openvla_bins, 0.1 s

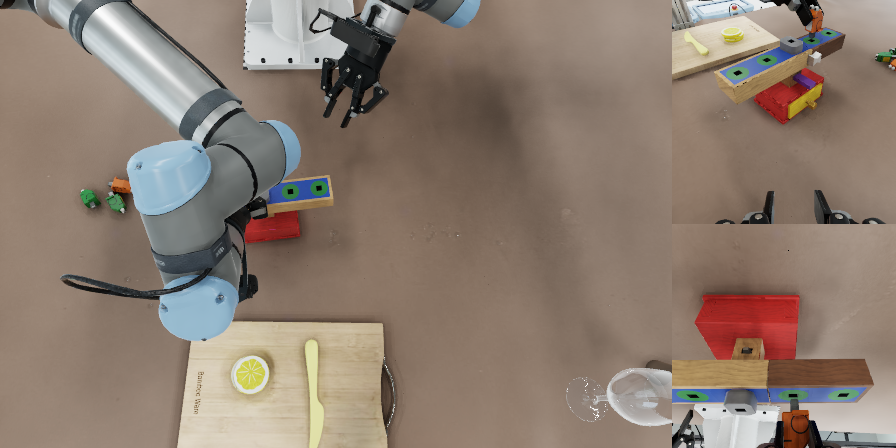R -177 -50 730, -12 -44 89, -99 12 -8, 24. L 2 -207 869, -42 80 44, -82 -54 20, 38. Camera 803, 4 -39 -92

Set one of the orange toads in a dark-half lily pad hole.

128 128 128 128 128 128 0 128 128 128 128 128 128 109
